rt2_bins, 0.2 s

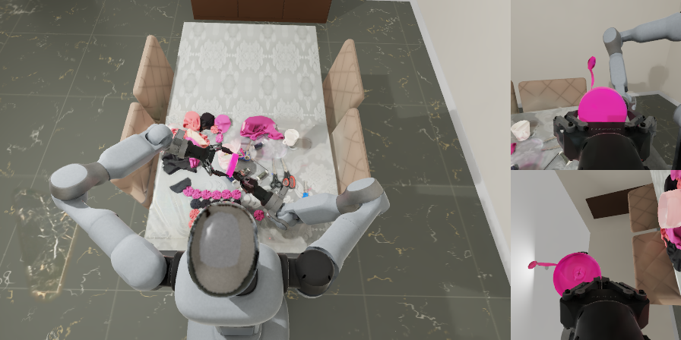R 434 34 259, 52 81 28, 6 29 -95, 2. L 437 27 306, -19 -93 -30, -98 20 1, 96. Camera -140 -50 1361, 47 -1 -88, 2 -100 2

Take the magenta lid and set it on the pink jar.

0 128 128 128 128 128 128 255 128 128 129 127 128 128 116
